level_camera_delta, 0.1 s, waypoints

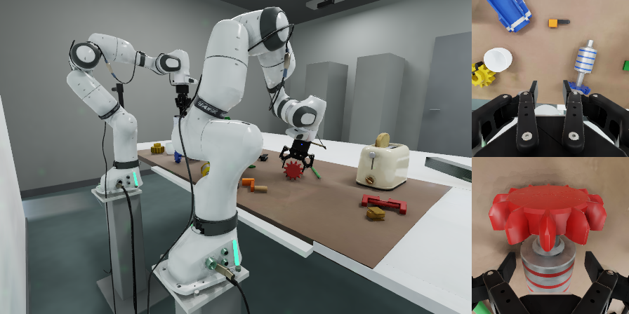R 263 304 1085, -21 96 19, -93 -26 26, 87. L -313 56 1461, 0 100 0, 69 0 -72, 37. Camera 327, 0 22 98, 100 0 0

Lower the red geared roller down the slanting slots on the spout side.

R500500500500500500500 L500501500500499500501
